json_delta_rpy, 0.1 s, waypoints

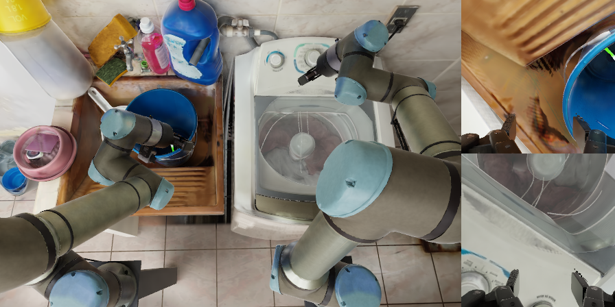R 653 -303 141, 26 25 -93, -57 82 5, 59. L 456 117 76, 22 -40 -89, 56 80 -22, 63. Camera 73 -22 991, 34 -2 -94, -2 -100 1

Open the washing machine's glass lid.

{"right": {"position": {"x": -72.0, "y": -75.4, "z": -4.1}, "rotation": {"roll": 10.4, "pitch": 5.6, "yaw": -2.7}, "grip": 0.58}, "left": {"position": {"x": -49.9, "y": -41.1, "z": -1.7}, "rotation": {"roll": -5.2, "pitch": -8.5, "yaw": -16.0}, "grip": 0.82}}
